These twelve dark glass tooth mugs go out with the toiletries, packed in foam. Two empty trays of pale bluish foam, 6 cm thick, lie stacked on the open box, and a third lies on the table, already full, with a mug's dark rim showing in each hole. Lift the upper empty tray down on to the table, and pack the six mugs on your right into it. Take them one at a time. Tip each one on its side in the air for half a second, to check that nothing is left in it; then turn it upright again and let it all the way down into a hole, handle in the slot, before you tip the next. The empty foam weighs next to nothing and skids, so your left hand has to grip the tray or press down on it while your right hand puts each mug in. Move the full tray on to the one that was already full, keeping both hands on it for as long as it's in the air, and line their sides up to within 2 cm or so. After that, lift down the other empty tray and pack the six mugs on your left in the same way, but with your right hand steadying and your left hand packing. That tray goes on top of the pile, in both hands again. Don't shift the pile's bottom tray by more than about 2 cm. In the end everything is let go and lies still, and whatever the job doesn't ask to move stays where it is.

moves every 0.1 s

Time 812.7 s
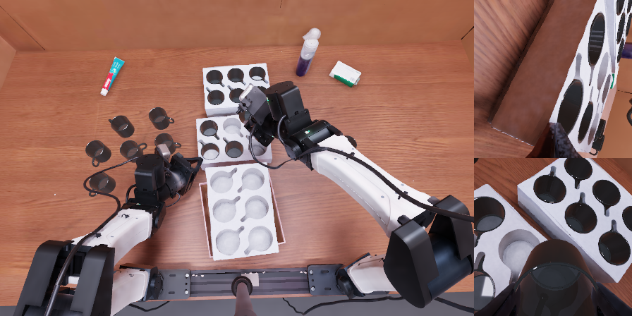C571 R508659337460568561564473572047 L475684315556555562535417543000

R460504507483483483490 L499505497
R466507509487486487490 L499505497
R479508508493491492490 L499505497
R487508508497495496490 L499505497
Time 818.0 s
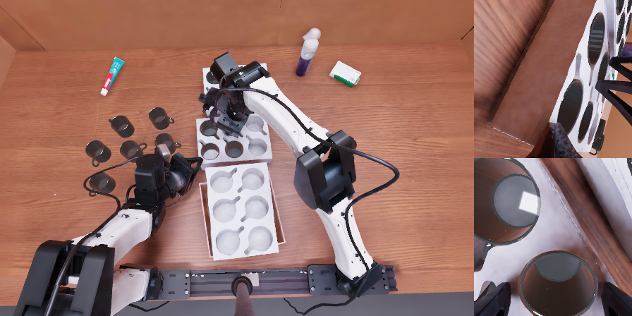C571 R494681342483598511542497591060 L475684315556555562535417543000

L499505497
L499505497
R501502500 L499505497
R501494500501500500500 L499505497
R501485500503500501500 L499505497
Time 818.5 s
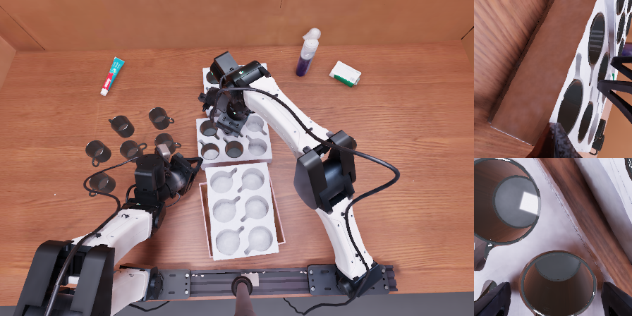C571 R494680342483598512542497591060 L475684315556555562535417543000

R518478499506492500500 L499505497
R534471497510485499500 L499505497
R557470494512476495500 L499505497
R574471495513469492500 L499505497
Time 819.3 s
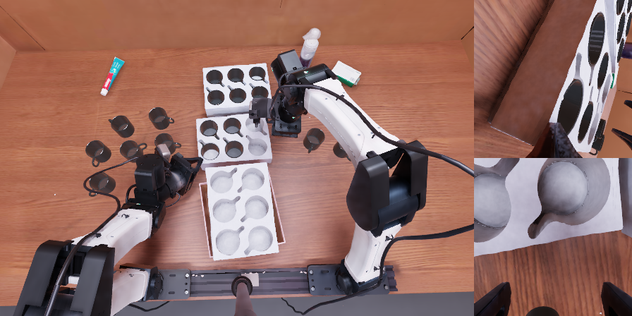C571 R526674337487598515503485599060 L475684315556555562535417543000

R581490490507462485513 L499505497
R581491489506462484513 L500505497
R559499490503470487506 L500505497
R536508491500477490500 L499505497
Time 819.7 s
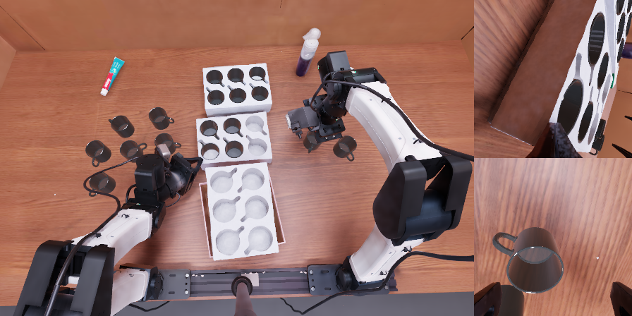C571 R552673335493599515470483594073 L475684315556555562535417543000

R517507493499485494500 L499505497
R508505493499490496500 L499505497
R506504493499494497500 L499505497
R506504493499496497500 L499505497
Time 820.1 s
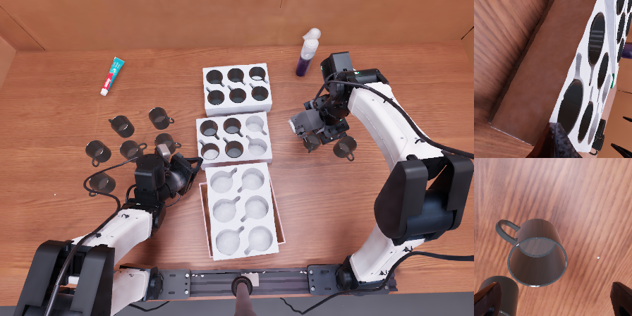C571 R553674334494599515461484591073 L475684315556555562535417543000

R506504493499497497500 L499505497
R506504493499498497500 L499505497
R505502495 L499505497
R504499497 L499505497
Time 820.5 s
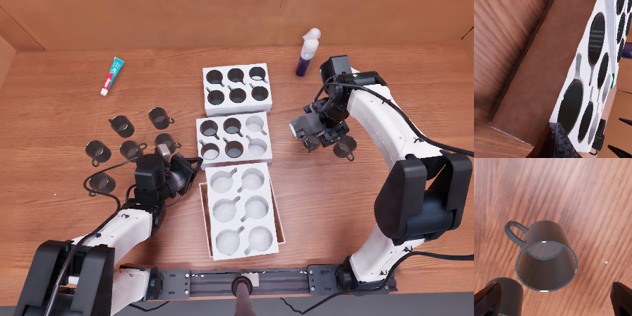C571 R553676333495599512459487590073 L475684315556555562535417543000

R503497499 L499505497
R502496500 L499505497
R501495501 L499505497
R500495501 L499505497
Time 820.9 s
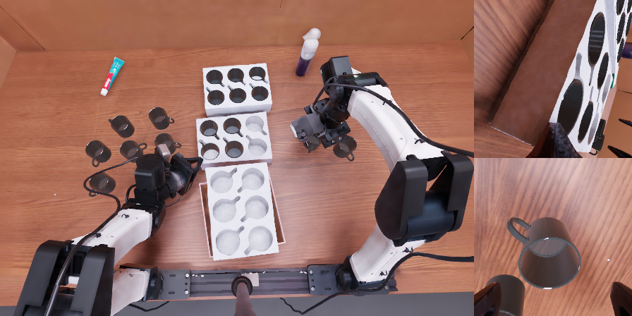C571 R554676333496599513459486590073 L475684315556555562535417543000

R500497501 L499505497
L499505497
L499505497
L499505497
R500513500496500500500 L499505497
R500526500493500499500 L499505497
R500535500490500499500 L499505497
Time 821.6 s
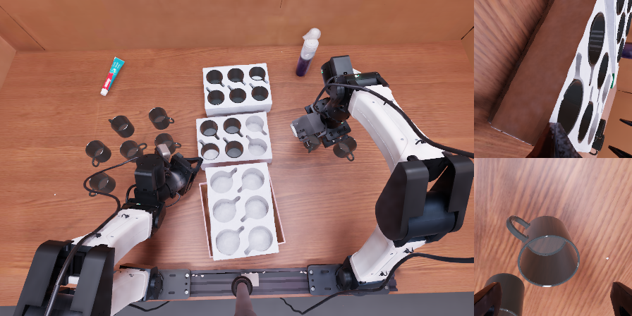C571 R554675333496599513459486590073 L475684315556555562535417543000

R500542499488500499500 L499505497
R500533500491500499500 L499505497
R500519502495500499500 L499505497
R499510504 L499505497
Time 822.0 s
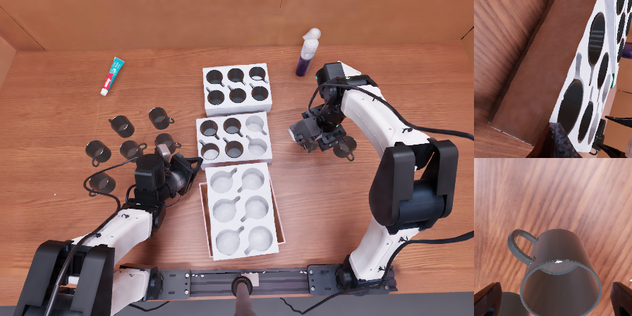C571 R555684332497600505459494591073 L475684315556555562535417543000

R499509504 L499505497
R499510503 L499505497
R499509504 L499505497
R499508503 L499505497
R499504503 L499505497
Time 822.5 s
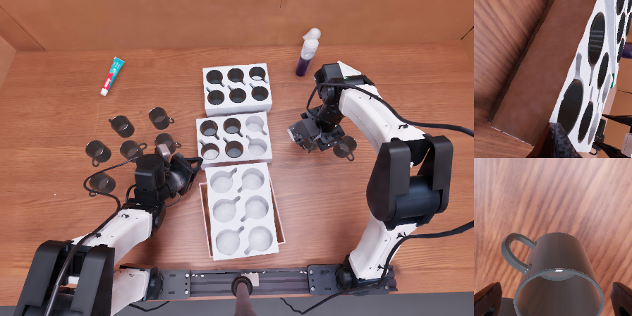C571 R554686332497600503459496591073 L475684315556555562535417543000

R499501502500500500464 L499505497
R499499501500500500464 L499505497
R499500500500500500483 L499505497
R499500500500500500487 L499505497
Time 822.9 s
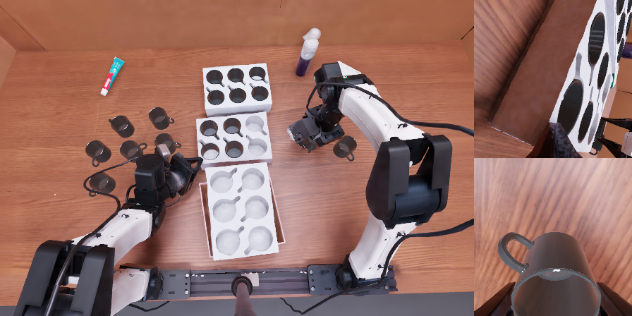C571 R554686333497600503459496591050 L475684315556555562535417543000

R499500500500500500487 L499505497
R499500500500500500487 L499505497
R499488500503500501490 L499505497
R500475501507500501490 L499505497
R494458503518506504490 L499505497
R488440505529512507490 L499505497
R484438501534519512490 L499505497
R480449496533523516490 L499505497
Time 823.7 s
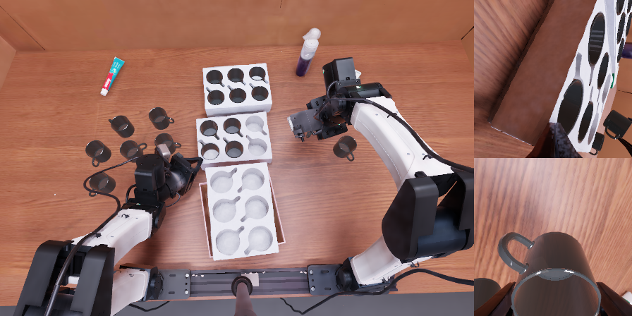C571 R551670338492592537470462587050 L475684315556555562535417543000

R479467492528524521490 L499505497
R479477490524524524490 L499505497
R480477490522522528490 L499505497
R480475491522521531490 L499505497
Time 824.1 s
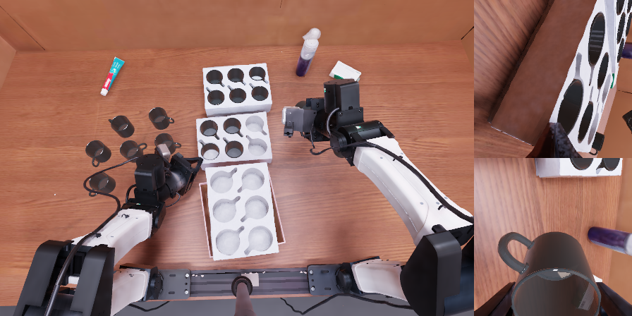C571 R544660340484571569499430571050 L475684315556555562535417543000

R481473492522518534490 L499505497
R481475491521516536490 L500505497
R482478491519512538490 L499505497
R482479491517509540490 L499505497
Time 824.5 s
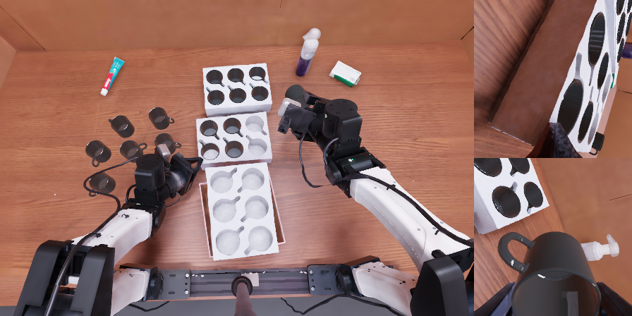C571 R538651341476541588531417547050 L475684315556555562535417543000

R483481491516506541490 L499505497
R482481491515503542490 L499505497
R484491492510500536490 L499505497
R487505493503498530490 L499505497
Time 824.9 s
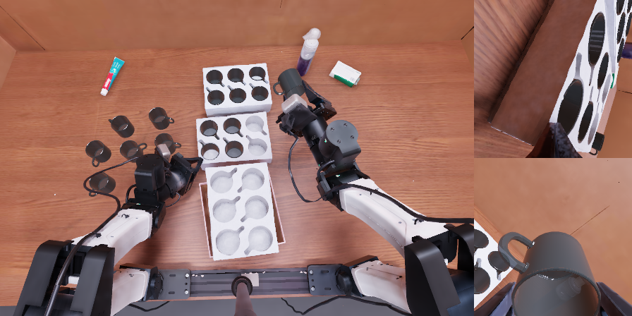C571 R532639342470501595567429522050 L475684315556555562535417543000

R493511493498498519490 L499505497
R497511493496499511490 L499505497
R499508492497499506490 L499505497
R500506492498499504490 L499505497
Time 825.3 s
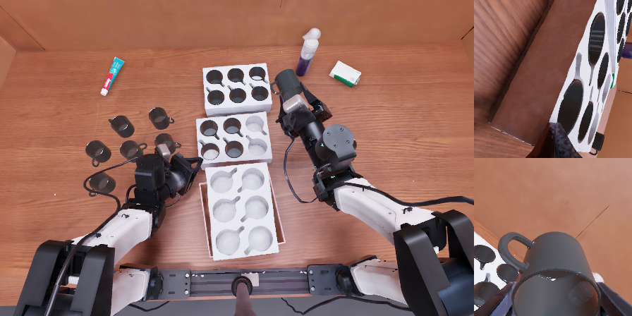C571 R531640342469498595574437523050 L475684315556555562535417543000

R500507492498499503490 L499505497
R500508492498499502490 L499505497
R499505494 L499505497
R499500496 L499505497
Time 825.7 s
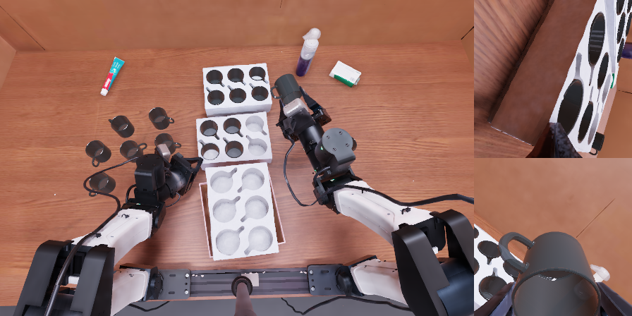C571 R531643340469500595575439524050 L475684315556555562535417543000

R500497498 L499505497
R500497499 L499505497
R500496499 L499505497
R500497499 L499505497
R501497499 L499505497
R500497499 L500505497
R500497499 L500505497
R500496500 L499505497
R500496500 L498505497
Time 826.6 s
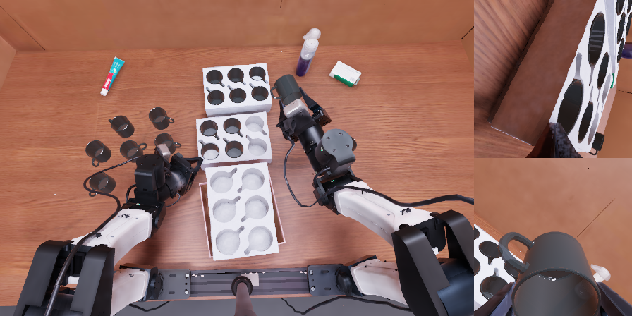C571 R531643340469499595576439524050 L475684315556555562535417543000

R500498500 L499505497
L499505497
L499505497
L499505497
R497502497493500503490 L499505497
R494506494485499507490 L499505497
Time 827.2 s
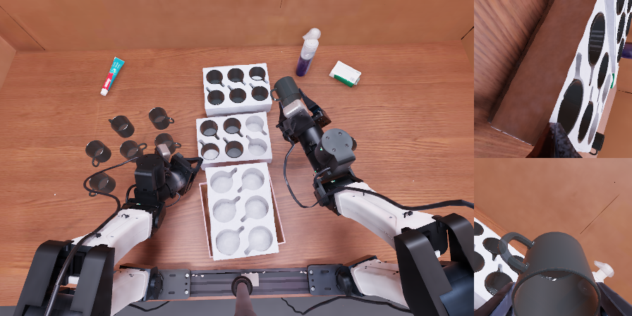C571 R530645339468506595575441529050 L475684315556555562535417543000

R489505490476499514490 L499505497
R487500490470501520490 L499505497
R483492491468505524490 L499505497
R482488492468508525490 L499505497
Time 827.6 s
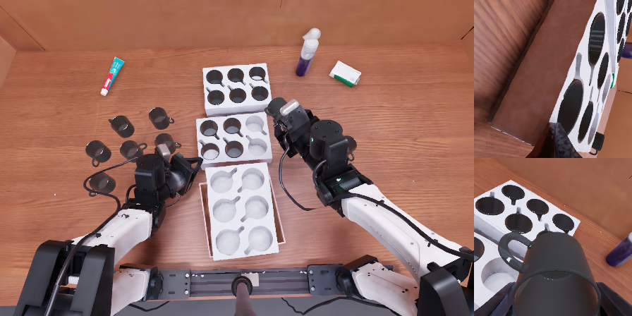C571 R528653333468536587580462546050 L475684315556555562535417543000

R481489493467512524490 L499505497
R481493493466515522490 L499505497
R479495493466519520490 L499505497
R478502494464521517490 L499505497
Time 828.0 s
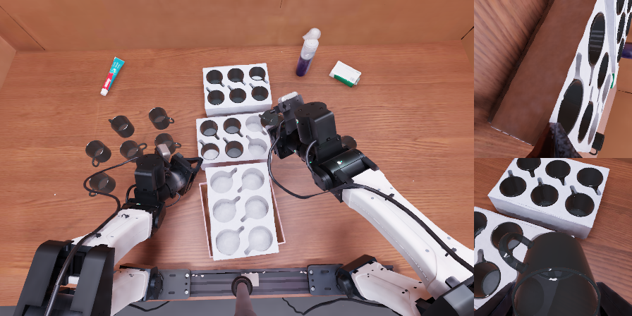C571 R523654327471567568591499541050 L475684315556555562535417543000

R479510493462524513490 L500505497
R479512493463527510490 L500505497
R479517495466527506490 L499505497
R480524497468526502490 L499505497
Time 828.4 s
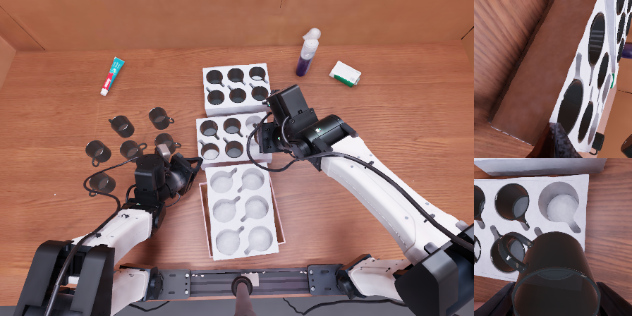C571 R519658322480588543597514518050 L475684315556555562535417543000

R486527501477519500490 L499505497
R490526504486513499490 L499505497
R494515504493507500490 L499505497
R495506505497504500490 L499505497
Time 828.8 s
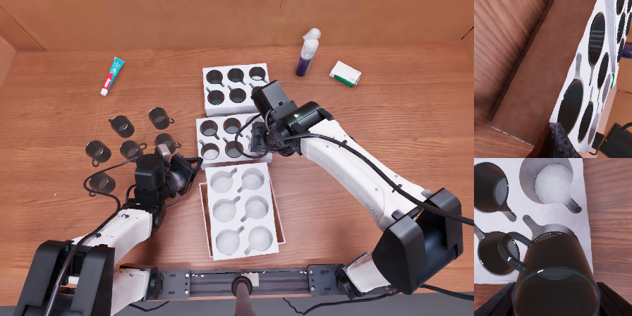C571 R516666321487595528599514499050 L475684315556555562535417543000

R495502505 L499505497
R495502505 L499505497
R495502505 L499505497
R496502505 L499505497
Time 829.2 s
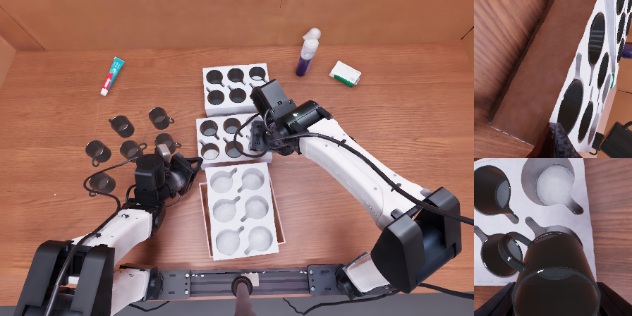C571 R516666321487595528599515497050 L475684315556555562535417543000

R497503503 L499505497
R499503501 L499505497
R499502501 L499505497
L499505497
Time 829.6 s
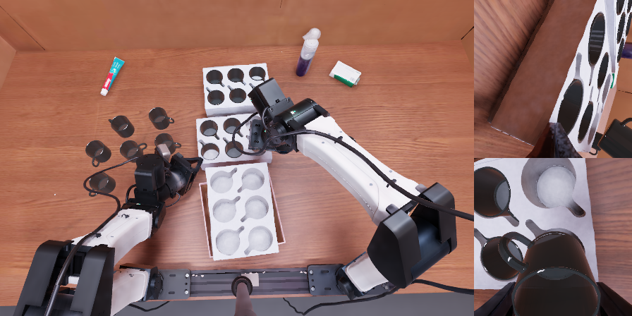C571 R515667322487595527599514497050 L475684315556555562535417543000

L499505497
L499505497
L499505497
R499502499499500500490 L499505497
R498504499498501500490 L499505497
R498506499 L499505497
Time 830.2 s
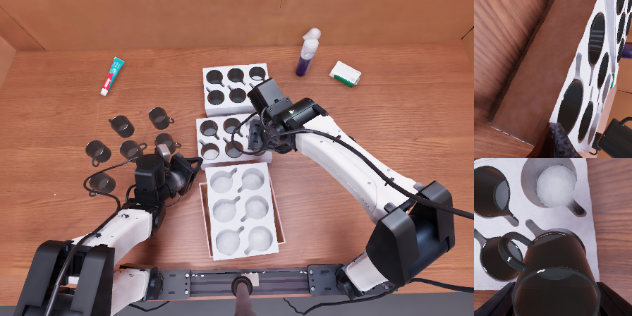C571 R515667322488596527599514497050 L475684315556555562535417543000

R499507500498501500490 L499505497
R500507499498501499490 L499505497
R500508499 L499505497
R501508499498500499490 L499505497
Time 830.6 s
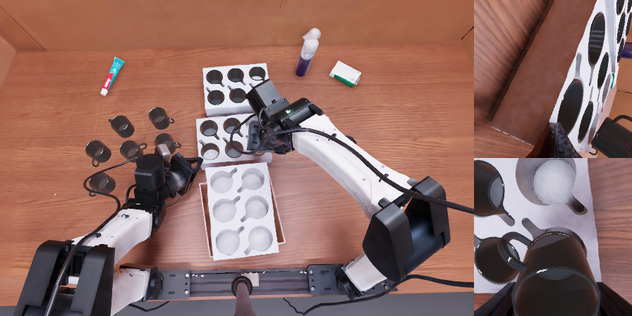C571 R515670322489596524599513496050 L475684315556555562535417543000

R503508499 L499505497
R503509498498500499490 L499505497
R503509498497500498490 L499505497
R503511498497500498490 L499505497
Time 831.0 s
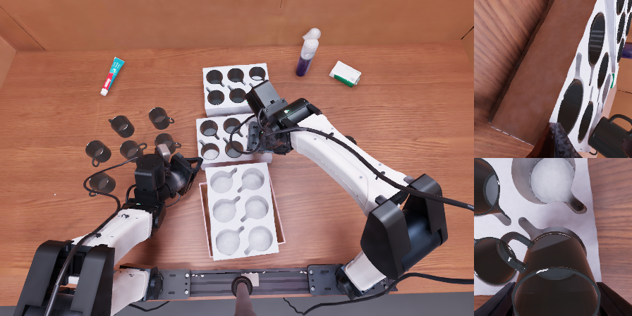C571 R515671322490597523599512495050 L475684315556555562535417543000

R503512498497500498490 L499505497
R503511498497500497490 L499505497
R503513498496500496490 L499505497
R502513499493500494490 L499505497
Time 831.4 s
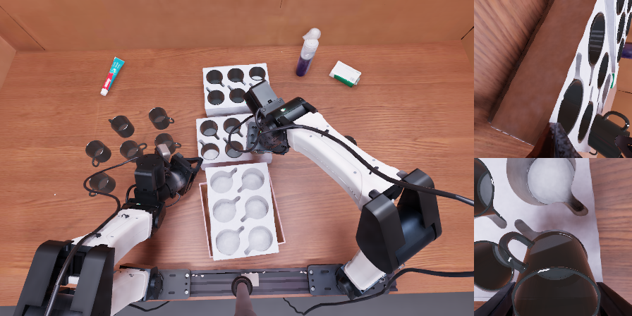C571 R514673322491597520599510495050 L475684315556555562535417543000

R501512500490500493490 L499505497
R499513502488500491490 L499505497
R498515504488500491490 L499505497
R498520504490500493490 L499505497
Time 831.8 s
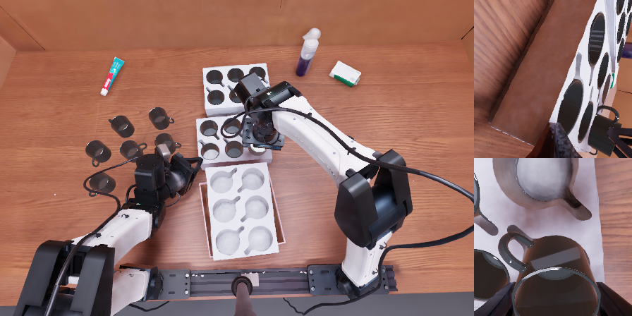C571 R514676324498600509600502494050 L475684315556555562535417543000

R498522504494500495490 L499505497
R499514502497500497490 L499505497
R500506501 L499505497
L499505497
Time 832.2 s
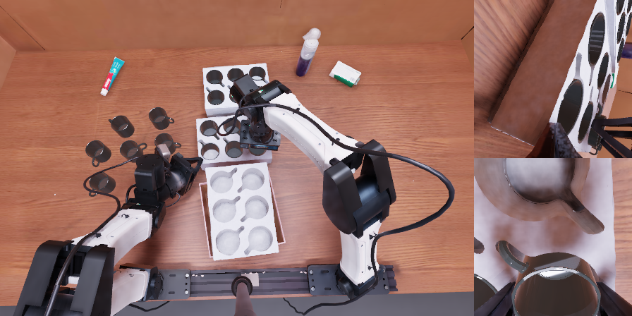C571 R513681324503600503600498495050 L475684315556555562535417543000

L499505497
L499505497
L499505497
L499505497
L499505497
L499505497
L499505497
L499505497
L499505497
L500505497
R500500500500500500514 L500505497
R500500500500500500512 L499505497
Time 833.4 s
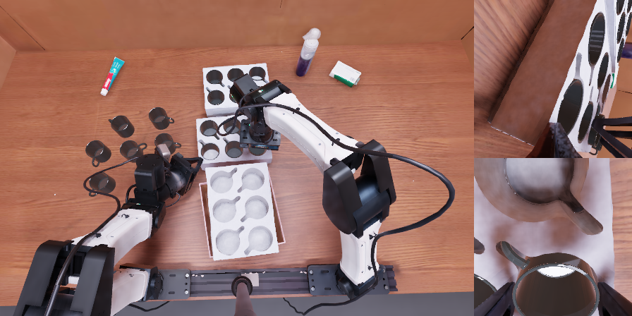C571 R513681325503600503600497494053 L475684315556555562535417543000

R500500500500500500508 L499505497
L499505497
L499505497
L499505497
R501492499502500501500 L499505497
R501483499504500503500 L499505497
R520476500506498503500 L499505497
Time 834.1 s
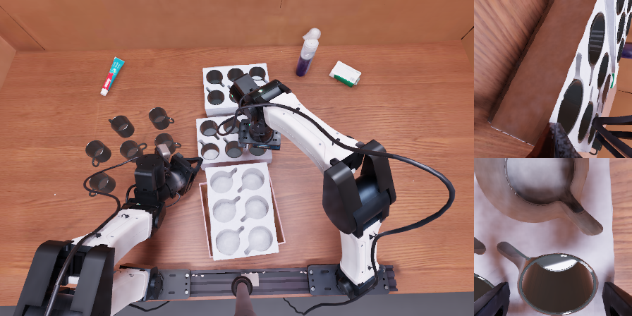C571 R513681325503600503600498494062 L475684315556555562535417543000

R539469500508497504500 L499505497
R563471500509495503500 L499505497
R579478502508495501500 L499505497
R584488499505493498500 L499505497
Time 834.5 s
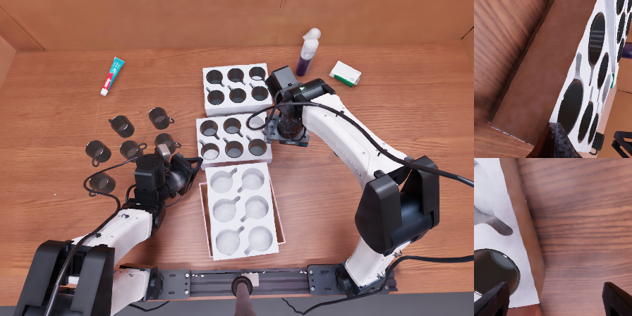C571 R532674326500599511600501493062 L475684315556555562535417543000

R583494497504492497500 L499505497
R582495496504491497500 L499505497
R582493496505492497500 L499505497
R581493496505492496512 L499505497
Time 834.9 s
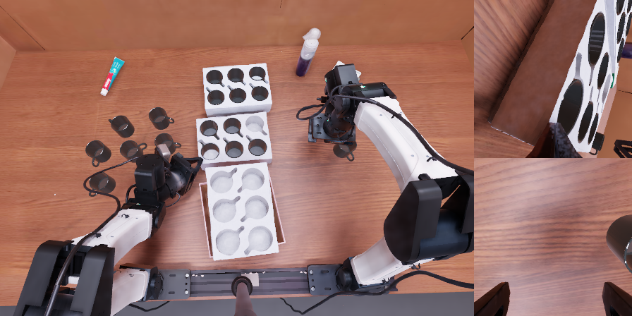C571 R561673326503599514600498493065 L475684315556555562535417543000

R579493495505492495512 L499505497
R555502494501491497506 L499505497
R532509492498491498500 L499505497
R511509493497492499500 L499505497
